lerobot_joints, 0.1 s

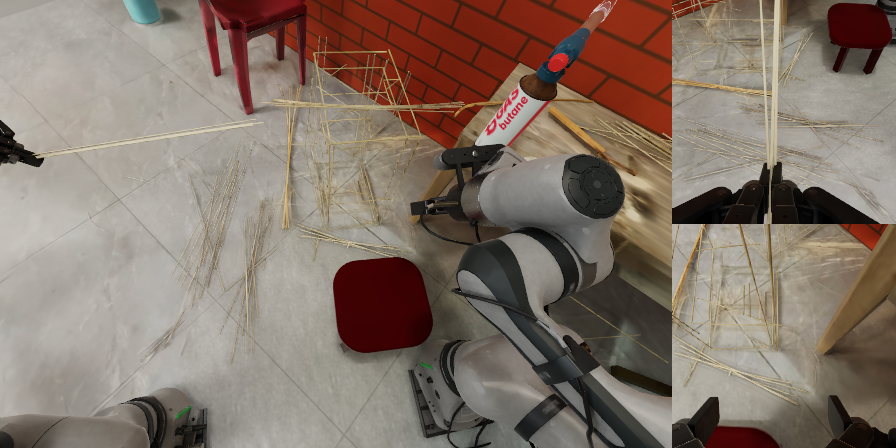R joints 9 -63 6 -164 -1 127 12, 342 -318 387, 46 -1 -89, 1 -100 2, 89. L joints -13 -7 38 -104 -31 82 112, 471 450 483, 1 -63 -78, -100 -2 1, 6. Camera 66 -3 919, 43 -14 -89, -16 -98 8
{"right_j1.pos": 8.9, "right_j2.pos": -63.1, "right_j3.pos": 6.0, "right_j4.pos": -163.7, "right_j5.pos": -1.3, "right_j6.pos": 126.7, "right_j7.pos": 11.8, "right_grip.pos": 100, "left_j1.pos": -12.8, "left_j2.pos": -7.4, "left_j3.pos": 37.8, "left_j4.pos": -103.6, "left_j5.pos": -30.7, "left_j6.pos": 81.9, "left_j7.pos": 111.9, "left_grip.pos": 6}

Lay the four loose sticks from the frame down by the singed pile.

{"right_j1.pos": 8.9, "right_j2.pos": -63.1, "right_j3.pos": 6.0, "right_j4.pos": -163.7, "right_j5.pos": -1.3, "right_j6.pos": 126.7, "right_j7.pos": 11.8, "right_grip.pos": 100, "left_j1.pos": -12.2, "left_j2.pos": -6.9, "left_j3.pos": 38.1, "left_j4.pos": -112.2, "left_j5.pos": -31.1, "left_j6.pos": 90.3, "left_j7.pos": 116.5, "left_grip.pos": 0}
